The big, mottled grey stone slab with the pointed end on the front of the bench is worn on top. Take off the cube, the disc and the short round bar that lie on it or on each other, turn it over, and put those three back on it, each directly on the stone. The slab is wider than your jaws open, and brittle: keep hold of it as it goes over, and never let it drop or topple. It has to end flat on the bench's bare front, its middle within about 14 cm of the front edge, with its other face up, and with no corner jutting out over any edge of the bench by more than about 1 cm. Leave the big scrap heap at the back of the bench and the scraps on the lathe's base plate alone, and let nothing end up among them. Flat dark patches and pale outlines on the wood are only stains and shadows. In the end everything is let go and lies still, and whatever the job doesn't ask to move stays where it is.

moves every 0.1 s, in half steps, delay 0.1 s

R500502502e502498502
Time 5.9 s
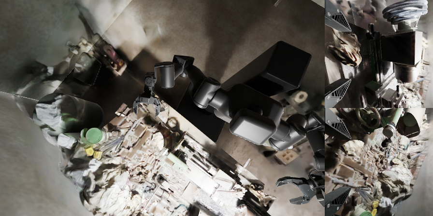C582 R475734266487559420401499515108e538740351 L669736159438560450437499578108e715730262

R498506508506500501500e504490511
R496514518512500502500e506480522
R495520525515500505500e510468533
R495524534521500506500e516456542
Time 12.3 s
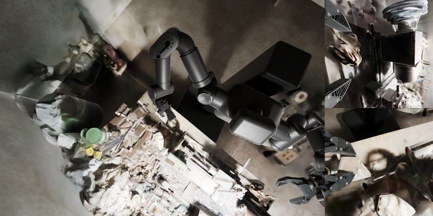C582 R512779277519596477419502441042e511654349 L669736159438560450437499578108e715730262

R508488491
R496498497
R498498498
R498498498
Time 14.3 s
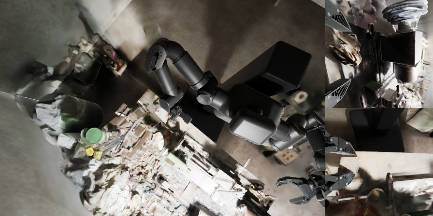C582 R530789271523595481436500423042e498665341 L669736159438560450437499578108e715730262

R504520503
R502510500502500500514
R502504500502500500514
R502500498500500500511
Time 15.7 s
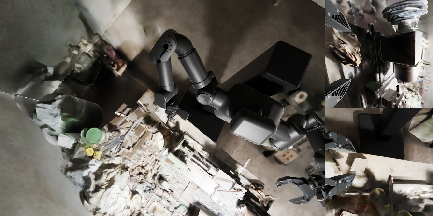C582 R522778276526595484447500415054e508653345 L669736159438560450437499578108e715730262

Re500492492
R497500504
hold
hold
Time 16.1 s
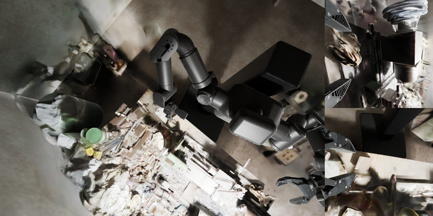C582 R521778276525595484447500415054e508651344 L669736159438560450437499578108e715730262

R494500499500498502500e498500498
R481502494498494502500e496502497
R464502486493490503500e493506496
R448502485491486502500e489508494
R438502491491480502500e485510493
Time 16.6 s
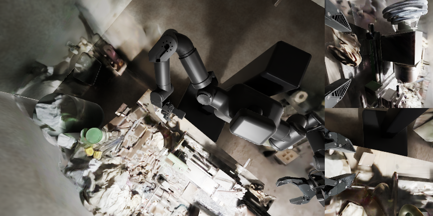C582 R515778273526595481454495412054e507652344 L669736159438560450437499578108e715730262

R431502500491476504500e484512490
R428502512493474503500e484514490
R427504526497472504500e480516490
R426504540501470504500e480516490
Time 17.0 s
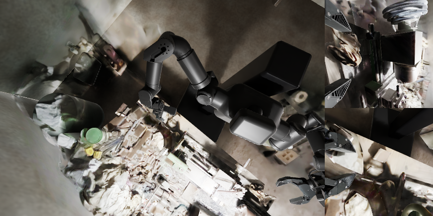C582 R499778276527595483476489404054e504655342 L669736159438560450437499578108e715730262

R434504552505470503500e482516490
R439504559508474502500e484516490
R449502561508476502500e485514493
R458502557510480502500e489512494
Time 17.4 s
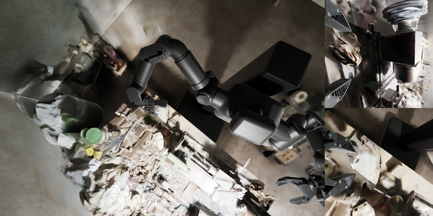C582 R488778289529596493495494400054e501658340 L669736159438560450437499578108e715730262

R470500545508486500500e491510494
R484500527504492499500e495506497
R493500513e498502498
hold
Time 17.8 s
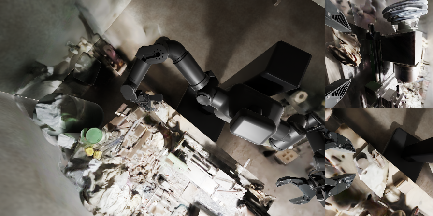C582 R485778294529596497500497400054e500659340 L669736159438560450437499578108e715730262

hold
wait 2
R510510500
R518518500
R520514500
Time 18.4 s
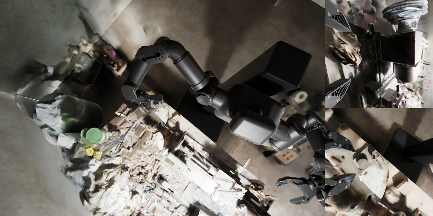C582 R486780294529596498500497400054e500659340 L669736159438560450437499578108e715730262

R520514500
R522518501
R520514500
R516516499
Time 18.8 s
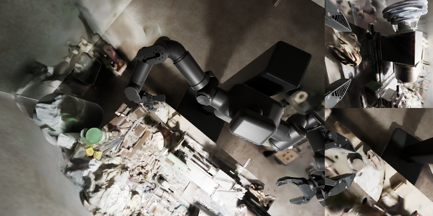C582 R490783294529596498500498400054e500660340 L669736159438560450437499578108e715730262

R516522499
R515524499
R508524500
R504526499
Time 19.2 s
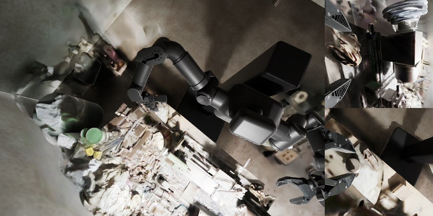C582 R492787294529596498501497400054e499661340 L669736159438560450437499578108e715730262

R502528500
R502516500500500500472
R502506500500500500472
R502500500500500500480
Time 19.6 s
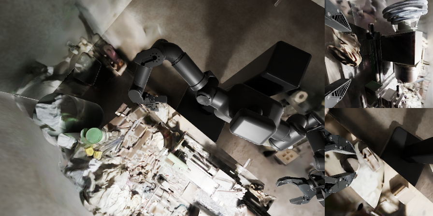C582 R492790294529596498501497400038e497663339 L669736159438560450437499578108e715730262

R502500500500500500489
R502500500500500500489
R502500500500502500489
R494482507
R487462514500504498490
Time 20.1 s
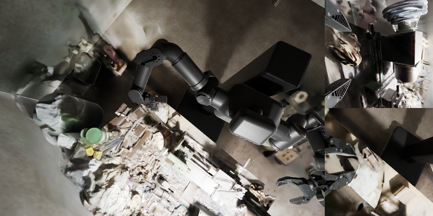C582 R492788295530595498500498400038e499661340 L669736159438560450437499578108e715730262

R465454532500510500490
R450452543500514502490
R463472529502510502490
R486492509
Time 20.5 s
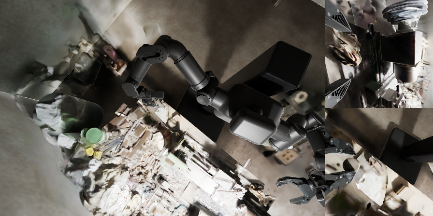C582 R485781301529596496493498400038e501658341 L669736159438560450437499578108e715730262

hold
hold
R486512507500504500490e494510499
R461538533500512500490e482530496
R443558558500518500490e475548495
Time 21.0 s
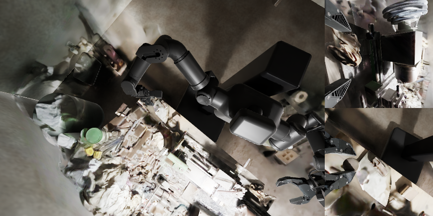C582 R482784303529596494490497401038e500660340 L669736159438560450437499578108e715730262

R455550558502516498490e478540496
R479524530502508498490e490520498
R494506507
hold
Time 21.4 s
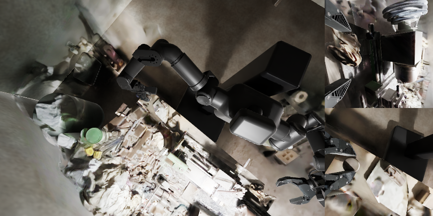C582 R476790310529595493483498402038e497666340 L669736159438560450437499578108e715730262

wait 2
R500512498
R502522498
R502522500
R500518500
